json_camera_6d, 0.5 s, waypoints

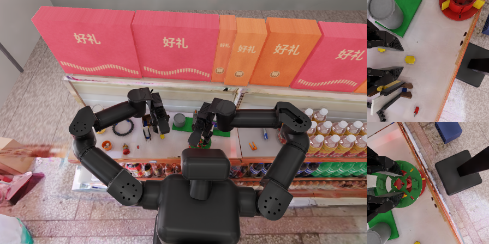R 89 98 1107, -1 53 85, -90 -38 22, 40. L -125 44 1190, -1 53 85, -95 27 -18, 38. Camera 1088, 1 -53 -85
{"right": {"position": [0.089, 0.098, 1.107], "rotation": [-0.441, 0.760, -0.477, -0.897, -0.381, 0.224], "gripper": 0.040}, "left": {"position": [-0.125, 0.044, 1.190], "rotation": [0.327, 0.805, -0.495, -0.945, 0.272, -0.181], "gripper": 0.038}}

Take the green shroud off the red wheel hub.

{"right": {"position": [0.172, 0.092, 1.113], "rotation": [-0.452, 0.771, -0.449, -0.892, -0.383, 0.241], "gripper": 0.029}, "left": {"position": [-0.125, 0.043, 1.191], "rotation": [0.326, 0.805, -0.495, -0.945, 0.272, -0.180], "gripper": 0.038}}
